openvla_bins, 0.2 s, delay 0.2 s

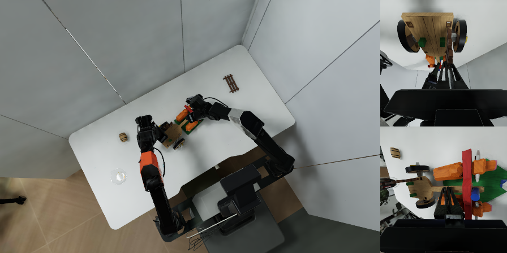R -13 -46 1428, -59 17 79, 69 -40 60, 0. L -138 17 1364, 35 -16 92, -71 -69 16, 6. Camera 1462, 0 -22 -98

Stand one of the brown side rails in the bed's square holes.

128 128 128 128 128 128 0 128 129 131 129 130 129 0
